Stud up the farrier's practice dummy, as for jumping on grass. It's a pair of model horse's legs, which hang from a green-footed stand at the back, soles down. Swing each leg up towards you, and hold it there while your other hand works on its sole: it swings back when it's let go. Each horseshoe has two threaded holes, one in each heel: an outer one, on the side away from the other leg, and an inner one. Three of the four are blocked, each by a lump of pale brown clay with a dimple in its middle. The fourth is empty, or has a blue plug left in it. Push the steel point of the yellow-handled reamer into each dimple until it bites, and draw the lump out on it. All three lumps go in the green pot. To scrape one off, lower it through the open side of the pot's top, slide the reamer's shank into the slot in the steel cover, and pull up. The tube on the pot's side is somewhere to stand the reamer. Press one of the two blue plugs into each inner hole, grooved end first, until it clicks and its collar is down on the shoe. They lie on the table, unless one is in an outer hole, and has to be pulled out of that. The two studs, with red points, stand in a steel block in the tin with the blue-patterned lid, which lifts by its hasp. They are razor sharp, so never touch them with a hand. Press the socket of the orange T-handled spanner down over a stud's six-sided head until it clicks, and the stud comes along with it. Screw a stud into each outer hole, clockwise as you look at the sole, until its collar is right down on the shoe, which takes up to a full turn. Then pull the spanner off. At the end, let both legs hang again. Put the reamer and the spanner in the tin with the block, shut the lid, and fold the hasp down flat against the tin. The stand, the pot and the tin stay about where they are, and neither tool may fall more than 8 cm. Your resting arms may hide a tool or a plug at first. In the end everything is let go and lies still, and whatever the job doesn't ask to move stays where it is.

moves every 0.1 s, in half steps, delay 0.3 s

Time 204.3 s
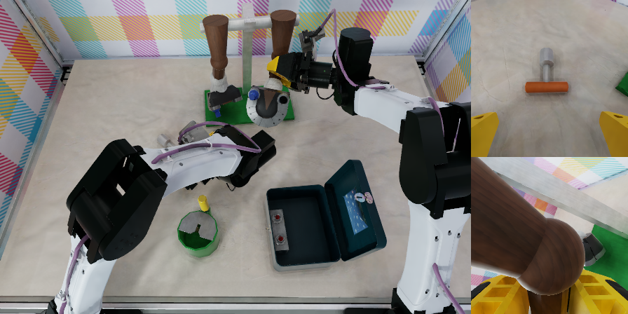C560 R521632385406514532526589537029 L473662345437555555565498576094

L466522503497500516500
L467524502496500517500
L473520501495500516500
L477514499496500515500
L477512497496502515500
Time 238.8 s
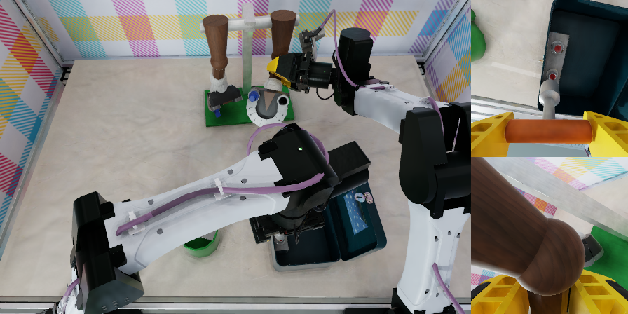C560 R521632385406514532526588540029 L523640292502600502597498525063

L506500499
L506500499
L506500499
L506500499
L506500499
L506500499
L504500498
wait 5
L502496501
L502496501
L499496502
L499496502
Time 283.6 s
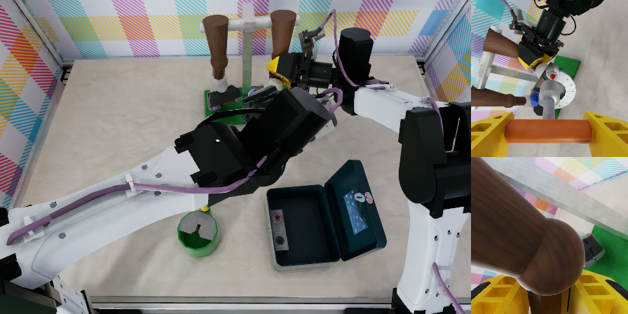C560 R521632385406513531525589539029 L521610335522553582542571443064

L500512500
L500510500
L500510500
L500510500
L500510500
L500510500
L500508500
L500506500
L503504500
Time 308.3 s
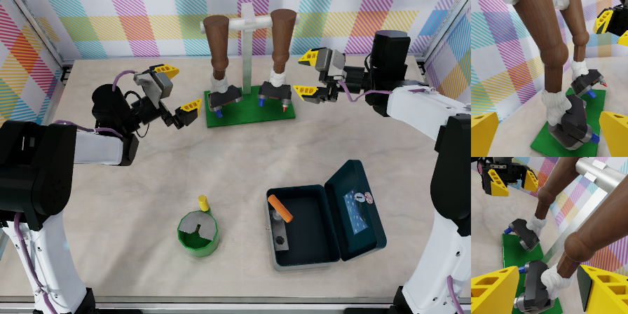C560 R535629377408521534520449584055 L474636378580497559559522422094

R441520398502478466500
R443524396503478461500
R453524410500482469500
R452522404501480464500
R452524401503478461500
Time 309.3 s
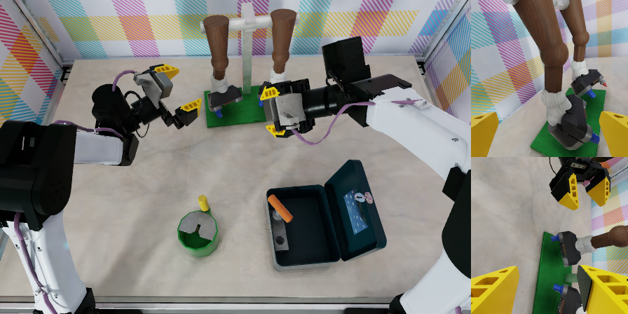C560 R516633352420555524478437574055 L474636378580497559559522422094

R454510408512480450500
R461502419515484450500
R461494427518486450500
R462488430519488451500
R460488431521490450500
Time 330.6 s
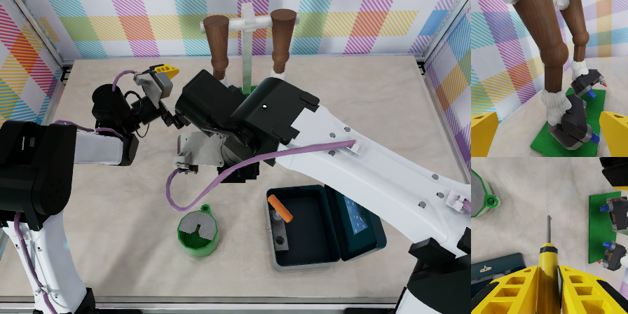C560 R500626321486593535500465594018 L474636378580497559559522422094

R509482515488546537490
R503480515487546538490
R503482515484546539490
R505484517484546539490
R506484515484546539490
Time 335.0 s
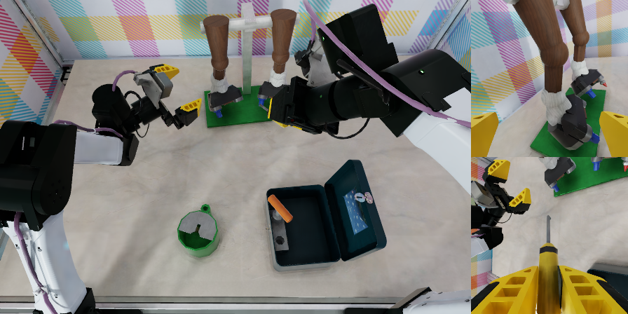C560 R520610334446575538582556507018 L474636378580497559559522422094

R496500502
R496500502
R496500502 L525496513
R496500502 L549492525
R496500502 L566490536
R496500502 L569494539
R496500502 L546506532496496502500
L532510534496494502500
L525510533496494502500
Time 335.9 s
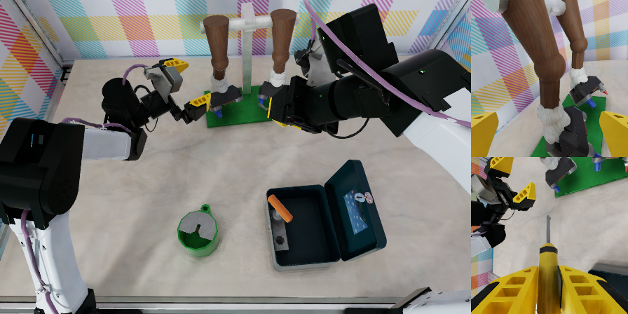C560 R520610334445575538582557507018 L482633381582496557557524421094

L525508533497494503500
L521508522
L519508521
L518508520
L519508521
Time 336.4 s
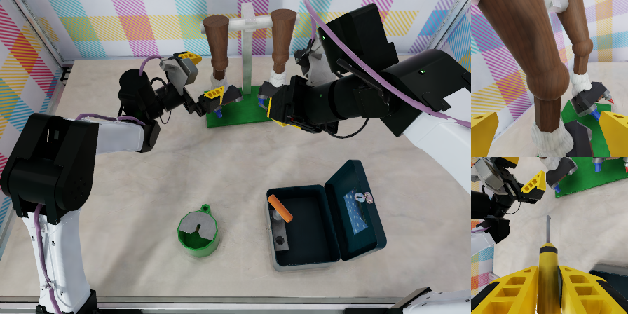C560 R520610334445574538582557507018 L488633385582497558557522421094

L519506518
L520504519
L518504520
L513506516
L508508512
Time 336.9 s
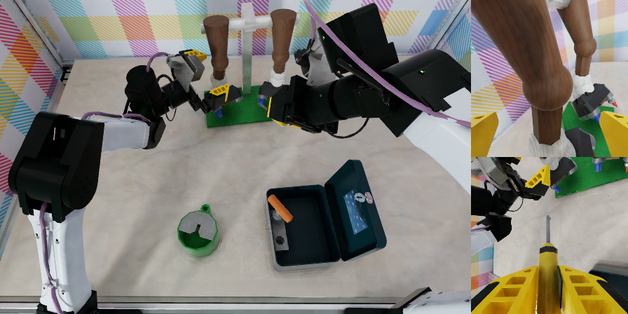C560 R520610334445574538582557507018 L491634387581497558557522421094

L507508511500496500460
L505506509502496501460
L506504508502498501460
L506500508502498501460
L506500508502498501460
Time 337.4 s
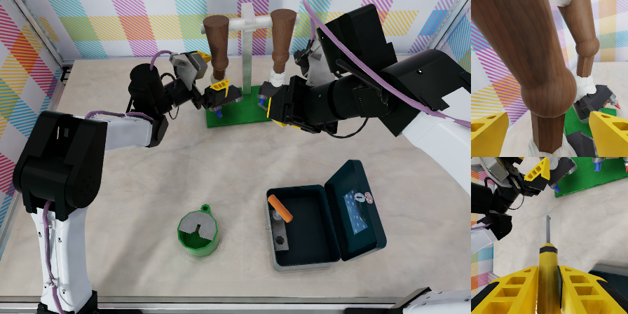C560 R520610334445575538582557507018 L492634389581498558557522421064

L508500506502498501472
L506500508502498501472
L506500508502498501472
L508500506
L508500506
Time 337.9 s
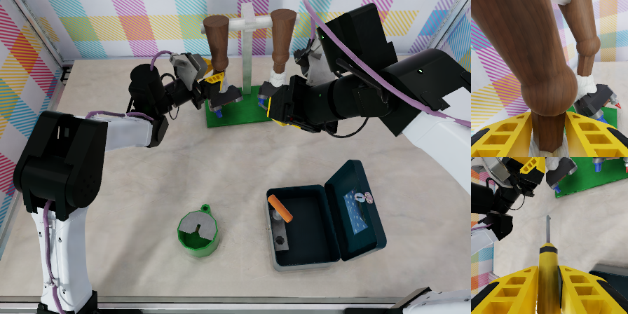C560 R520610334445574538582557507018 L492634389581498559558522421029

L506500508
L506500508
L508500506
L508500506
L506500508
L506500508
L509502502489498494490
L511504499478498489490
L514506493466498485490
L516508490455498479490
L516510487448498478490
L515510484442496476490
L517510483441496475490
L517512483439496476490
L518512481439496476490
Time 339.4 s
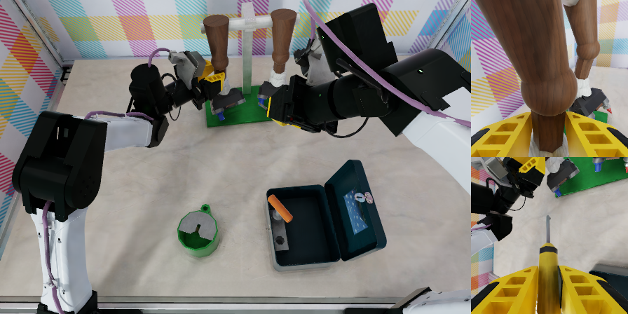C560 R520610334445574538582557507018 L493634388581499558558508419029

L518512481438496475490
L518512478437496477490
L518512478435496475490
L518512478435496475490
L519512477434496477490
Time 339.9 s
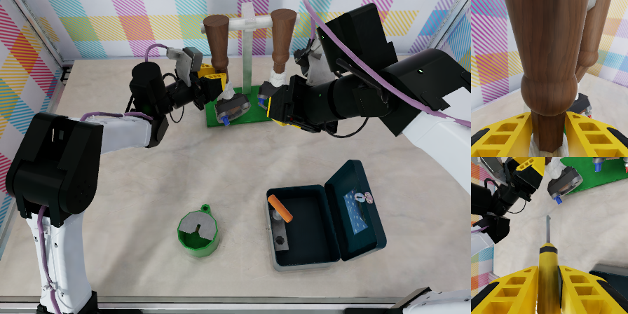C560 R520610334445574538582557507018 L494634386582504558557481420029

L519512477434494477490
L519512477432494476490
L517512476432494476490
L517512476431496477490
L517512476429496476490
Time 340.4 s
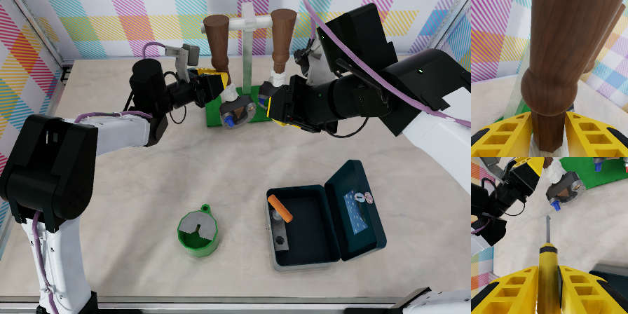C560 R520610334445574538582557507018 L495634384582508556553455428029

L517512476429496476490
L517510476429496476490
L517510476427496476490
L517508476427498476490
L517508476425498475490
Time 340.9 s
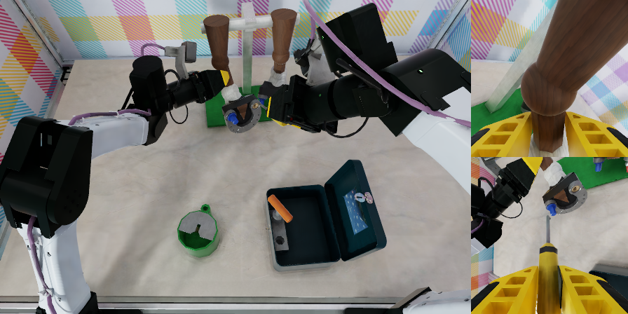C560 R520610334445574538582557507018 L496633382583511555547433442029

L516508474424498476490
L516508474422498475490
L516512477434498482490
L514514480446498487490
L512518482455498492490
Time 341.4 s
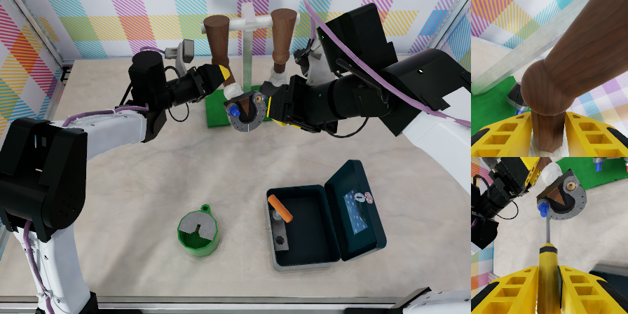C560 R520610334445574538582557507018 L497631381584514552538416461029

L512518482461500494490
L512518482463500495490
L511520483464500496490
L511520483464498496490
L511520483464498496490
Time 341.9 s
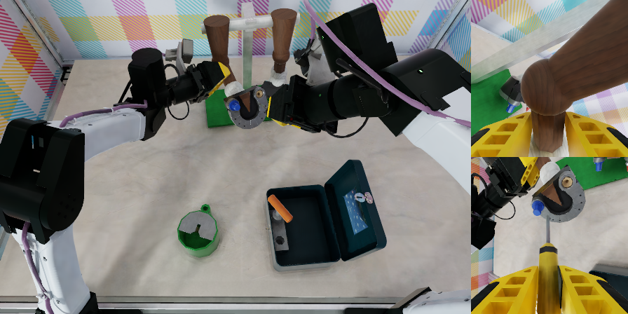C560 R520610335445574538582557507018 L497630380585515551534411470029

L511520483464498496490
L511520483464500496490
L512520482464500496490
L511520483466500498490
L511520483468500497490
L511520483468500497490
L511522483470500499490
L511522483470500499490
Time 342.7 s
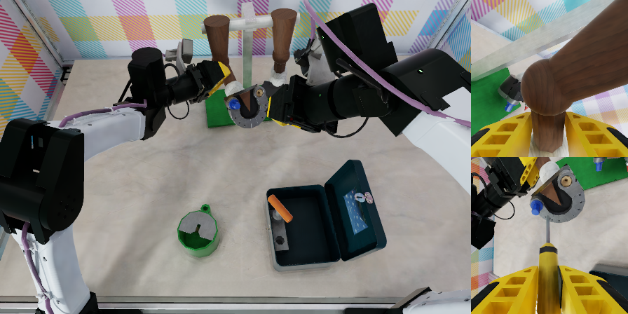C560 R520610335445574538582557507018 L497630380585515550533410472029

L511522483470500499490
L511522483470500499490
L505510491486500499490
L500500497500500500490
L500500497
L501504496
L501504496
L501504496
L501504496
L501504496
L501504496
L501504496
L501504496
L501504496
L501502496
L501502496
L501502496
L501502496
L501504496
L501502496
R514504521493500496490 L500502497
R524508540487500494490 L500502497
R532514547482498490490 L500502497
R536524529482498488490 L500504497
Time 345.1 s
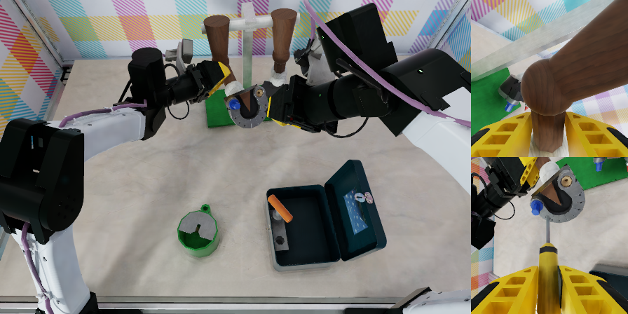C560 R520610335445574538582557507018 L497630380585515550533410472029

R521530509483494489490 L500502497
R508530499486494491490 L500502497
R506528499489494494490 L500502497
R504526501491496495490 L500502497
R503522503494498495490 L500504497
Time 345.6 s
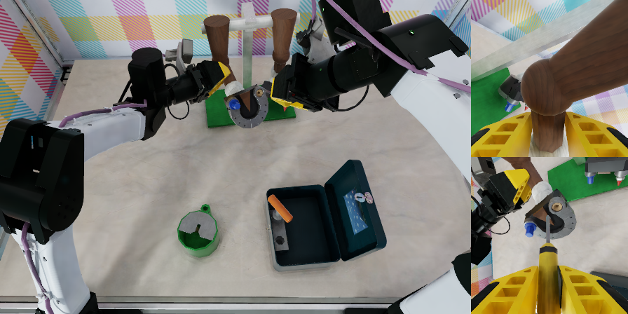C560 R522610345447577535583555503018 L497630380585515550533410472029

R503520505495498496490 L500504497
R504518508 L500504497
R502518510 L500504497
R502516510 L500502497
R503510505 L500502497
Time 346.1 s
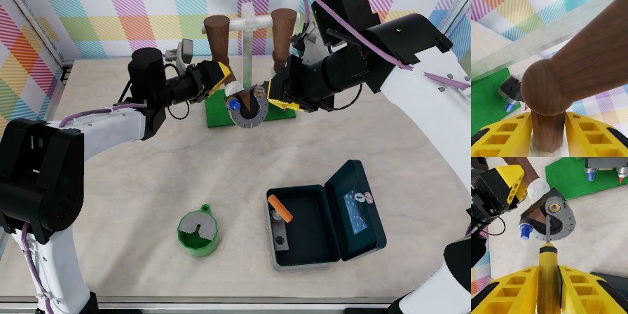C560 R521613346448579532584555502018 L497630380585515550533410472029

R505506504 L500502497
R505504504 L500502497
R505504504 L500502497
R505504504 L500502497
R505504504 L500502497
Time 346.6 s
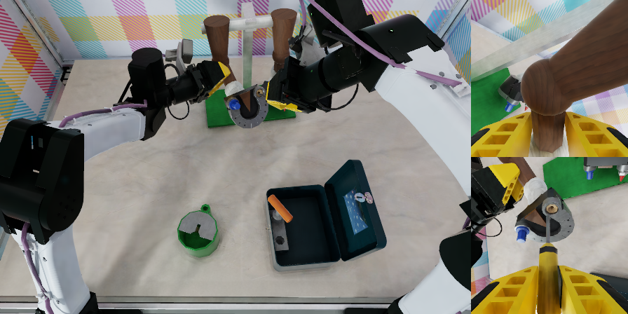C560 R521615347448580531584554501018 L497630380585515551533410472029

R505504504 L500502497
R505502504 L500502497
R503502503 L500502497
L500502497
L500502497
L500502497
R500504503
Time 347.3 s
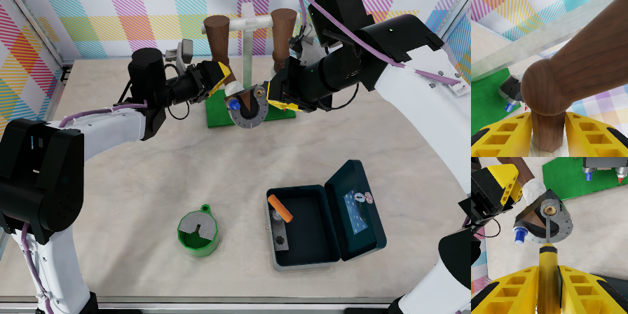C560 R521616347449580531584553502018 L497630380585515551533410472029

R502506507497498500490
R498510512
R496512515
R496514512 L500502497
R494512511 L500502497
R494510513 L500504497
R494510513501500498490 L500502497
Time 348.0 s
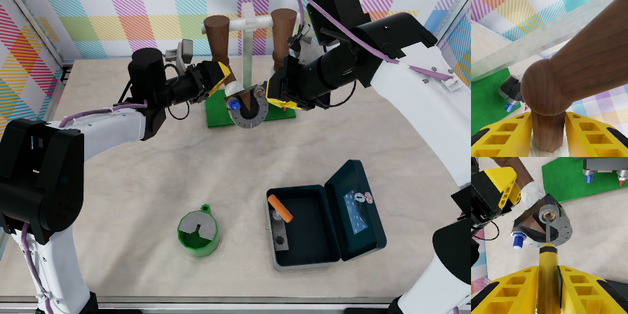C560 R521617350448580530584554502018 L497630380585515551533410472029

R494510513
R495512516 L500502497
R495512516504502498490
R495512516 L500504497
R495512516
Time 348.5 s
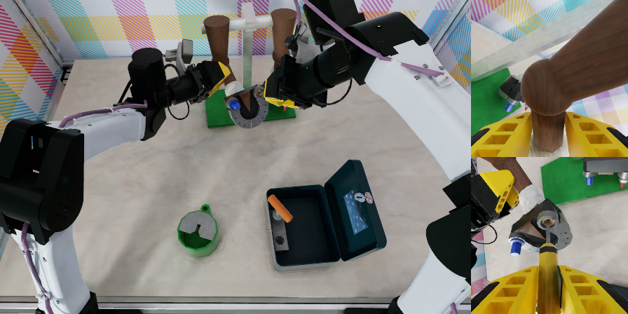C560 R520619351448580530585553502018 L497630380585515551533410472029

R495512516 L500502497
R496512517 L500502497
R495512516
R496510515 L500502497
R495510516 L500502497
R496510515
R496510515
R499504507
R504498498
R508494491
R511488480503500500490
R514482473
R518476466
R523470457
R526464449500500500490
R530460442
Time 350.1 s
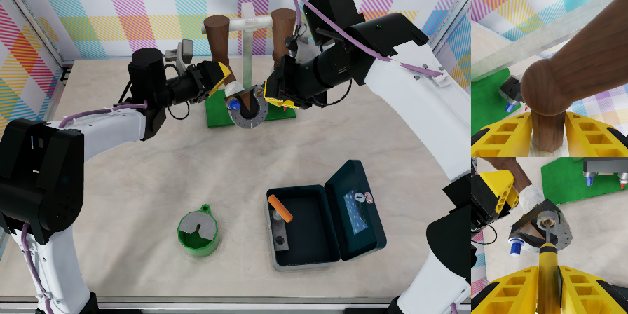C560 R520619351448580530584553503018 L497630380585515551533410472029

R531458437
R530460426493500499490
R529460418491502498490
R505480406477508497490
R480500398464516494490
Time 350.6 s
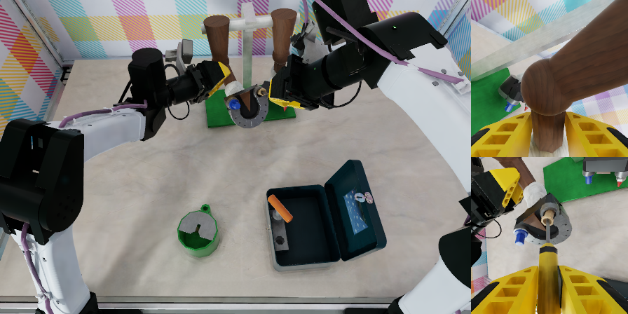C560 R522614348448579532584554504018 L497630380585515551533410472029

R477512409462516492490
R468516409459520490490
R469516415458524489490
R476514429463524488490
R468526425459524487490
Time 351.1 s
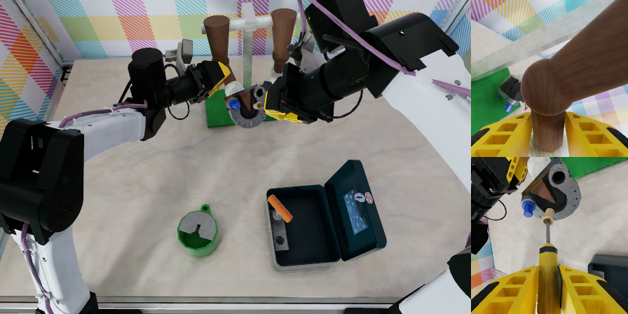C560 R518612336448582525584554496018 L497630380585515551533410472029

R469534421453528485490
R477528430459524484490
R474528424457526483490
R472526420454528483490
R479524428460524483490
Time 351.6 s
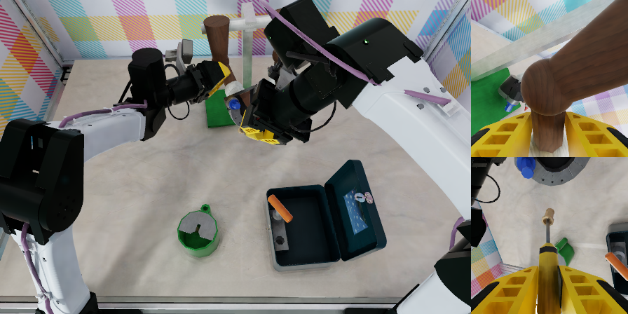C560 R508614326452587514584550478018 L497630380585515551533410472029

R476526421458524481490
R475526417456528482490
R481522425460524483490
R476522419456524482490
R472522415453526482490
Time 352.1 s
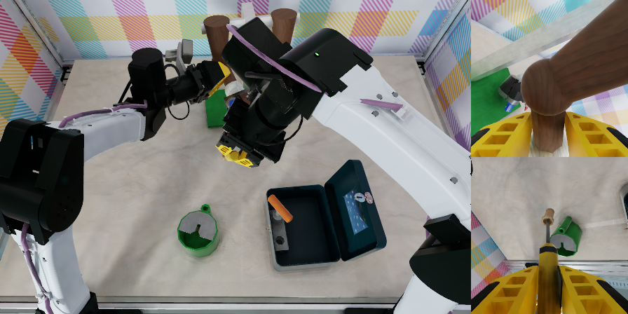C560 R499618317456590502582541460018 L497630380585515551533410472029

R479520421457522483490
R476522413454522480490
R473520410451524481490
R481516420457522480490
R483520416457522480490
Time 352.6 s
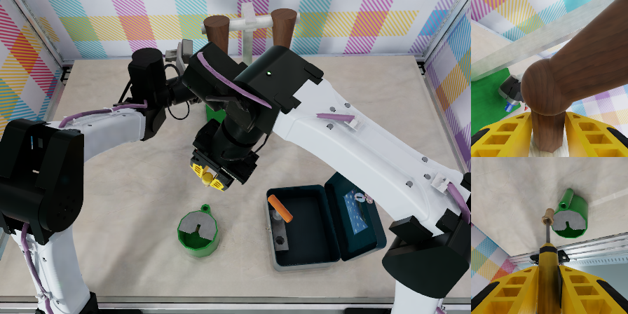C560 R488621307458590490578530445018 L497630380585515551533410472029

R488520423457520480490
R488518426460520480490
R494516435466516482490
R506522445471512482490
R513522456477508484490
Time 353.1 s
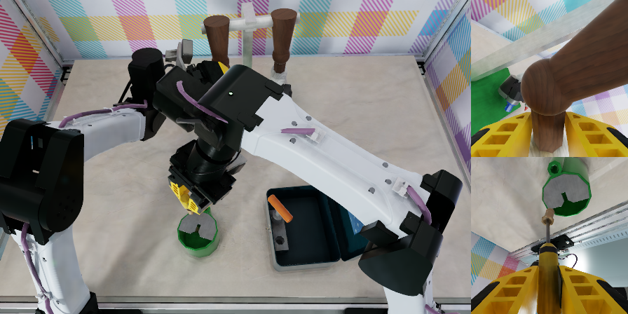C560 R480625298459589477572516433018 L497630380585515551533410472029

R518526463481506485490
R519534464484504485490
R519532467486504486490
R518524468488502490490
R518516468489502491490
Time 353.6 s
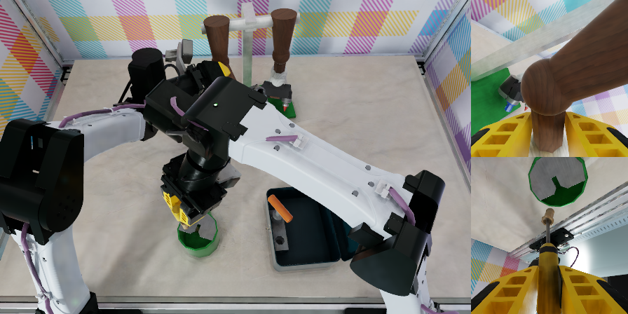C560 R477628294461587471569507428018 L497630380585515551533410472029

R519514467489502491490
R519504467491502492490
R521496468491502492490
R522490466491500492490
R523488465491500492490
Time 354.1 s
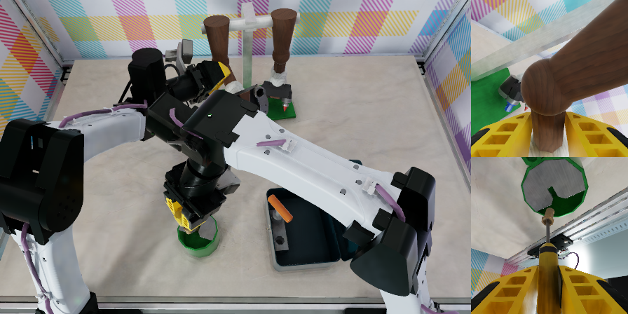C560 R477634294462588470569504427018 L497630380585515551533410472029

R523488465491500492490
R523488465492500491490
R523488465492500491490
R523488465492500491490
R523488465492500491490
R524488468492502491490
R524488468492502491490
R524488468491502492490
R524488468492500491490
R525488466492500491490
R525488466492500491490
R524488468491500492490
R524488468491500492490
R524488468491500492490
R524488468492500491490
R524488468492500491490
R523488469494502492490
R523488469492502491490
R524488471494502492490
R523488472494500492490
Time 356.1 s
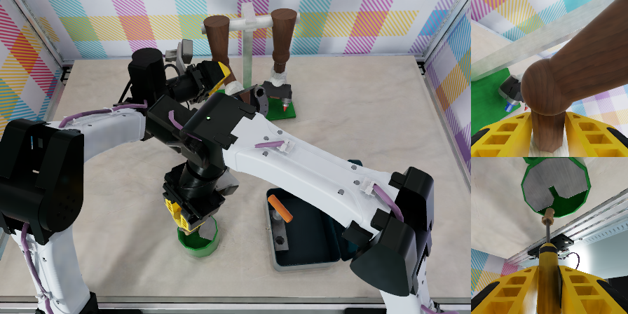C560 R476635294462587470569505427018 L497630380585515551533410472029

R523488472494500492490
R523486472494500492490
R523486472494500492490
R523486472494500492490
R523486472494500492490
R523486472494500492490
R523486475494502492490
R521488481494502495490
R514494489
R511502493
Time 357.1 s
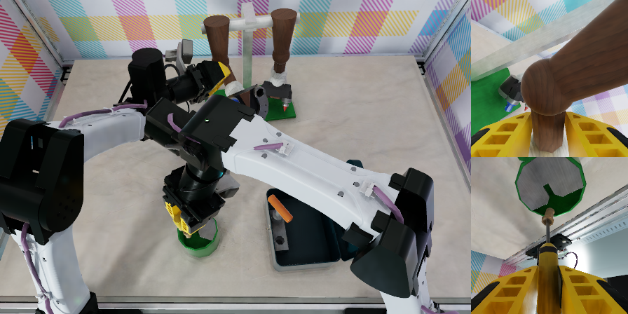C560 R477635292463588468569503428018 L497630380585515551533410472029

R509506495
R509506495
R508504496
R508502496
R508502496
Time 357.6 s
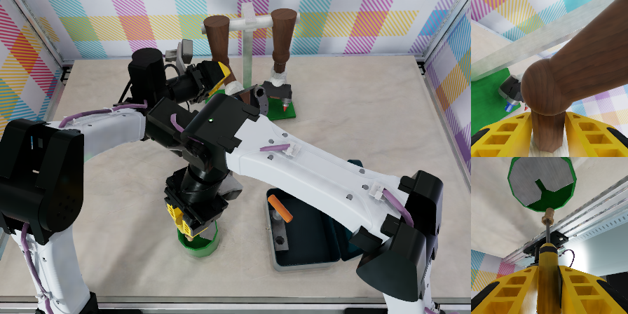C560 R478633290463587468569502427018 L497630380585515551533410472029

R507502498
R507502498
R508502496
R508502496
R507502498
R507502498
R507502498
R507502498
R508502496
R507502498
R507502498
R504500498
R504500498
R504506501
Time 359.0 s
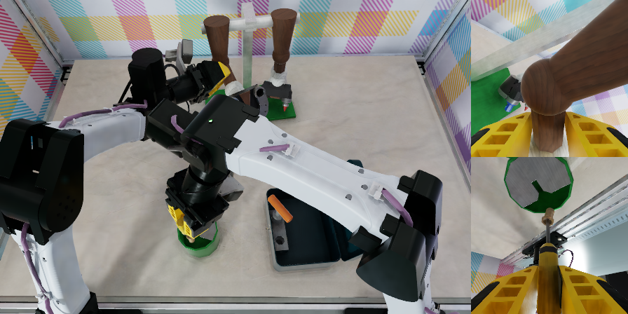C560 R479633290464587467569500427018 L497630380585515551533410472029

R502512501
R502514501
R499514504
R495514506
R492512509503500505490
R488510511505500507490
R488512511505500507490
R488510511505500507490
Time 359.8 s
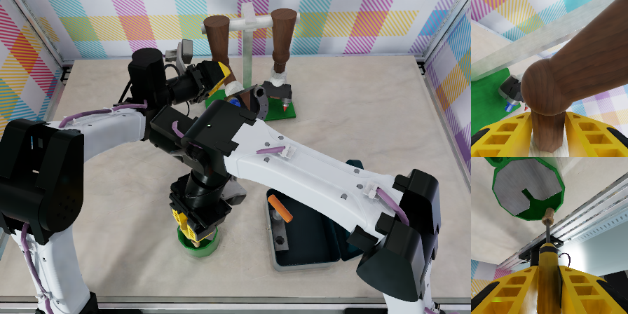C560 R480637289467588465568496427018 L497630380585515551533410472029

R490512510505500507490
R490512510505500507490
R491512511505500507490
R488510511506500508490
R488512511506500508490
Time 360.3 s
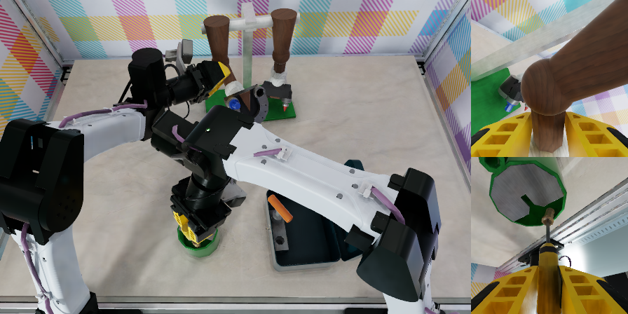C560 R480640289468588465568496427018 L497630380585515551533410472029

R488510511506500508490
R490510510505500507490
R488512511505500507490
R490510510505500507490
R491512511505500507490
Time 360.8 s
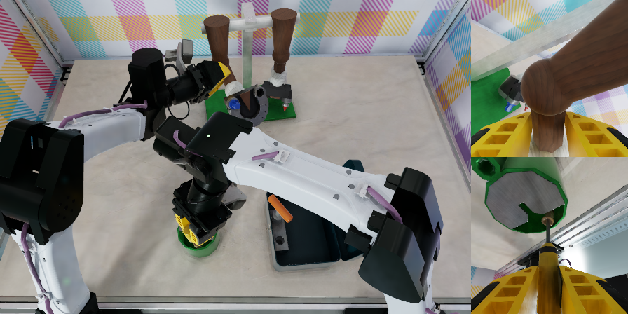C560 R480643289468588465568496427018 L497630380585515551533410472029

R490514510505500507490
R490512510505500507490
R488504511506500508490
R488500511506500508490
R492496516505500507490
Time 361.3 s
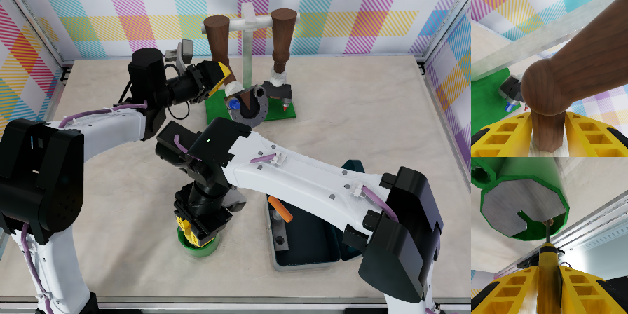C560 R480646289468588465568496427018 L497630380585515551533410472029

R495496522505500507490
R495496522505500507490
R497496523505500507490
R499496530505500507490
R497496532505500507490
R499496536505500507490
R498496534503498505490
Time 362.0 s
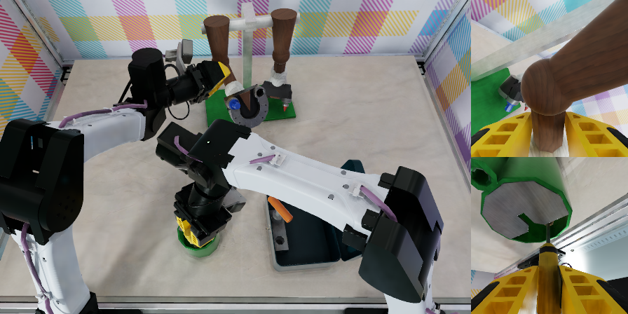C560 R480647289467588465568497427018 L497630380585515551533410472029

R497496532503498505490
R499496533
R503504531
R503508528
R501510524
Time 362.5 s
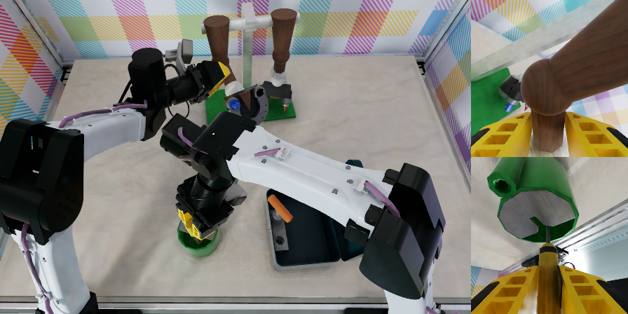C560 R480645293465587466568499427018 L497630380585515551533410472029

R499514520
R499514520
R499516520
R499518520
R499518520
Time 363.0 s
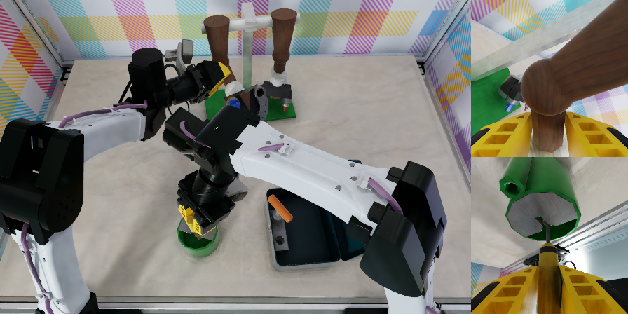C560 R481644294464587467568501427018 L497630380585515551533410472029

R499518520
R499518520
R499518520
R499518520
R500518516
R501516508
R499508502
hold
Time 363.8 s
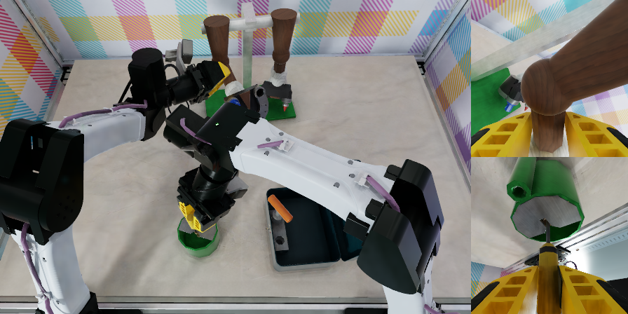C560 R481644296464587467568501427018 L497630380585515551533410472029

hold
hold
hold
hold
hold
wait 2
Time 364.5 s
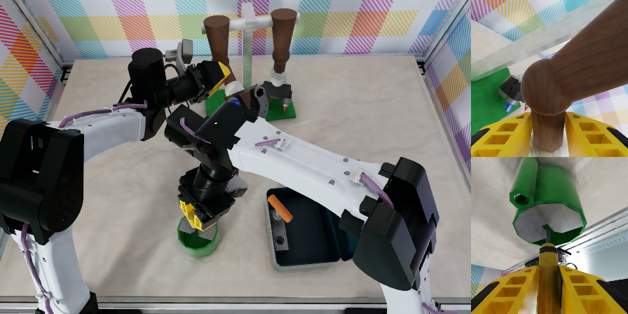C560 R481645296464587467569500427018 L497630380585515551533410472029

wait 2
R500488500
R501478498
R500468497
R500464497
R501464496
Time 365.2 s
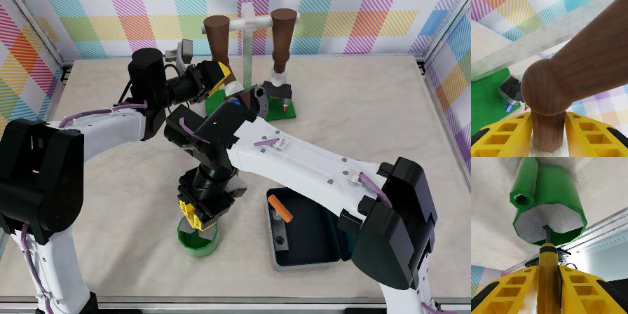C560 R481645297464587466569500427018 L497630380585515551533410472029

R501458496
R499460494
R501462493
R508456491
R509446489499500494490
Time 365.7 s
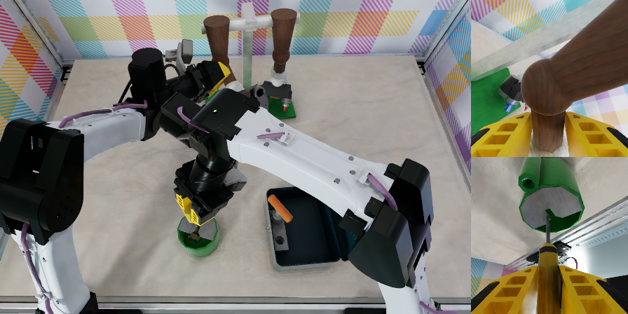C560 R480638297464587467569501427018 L497630380585515551533410472029

R540452483509492492490
R570466477519486487490
R575486478518488484490
R586474480526484487490
R591464487533482491490
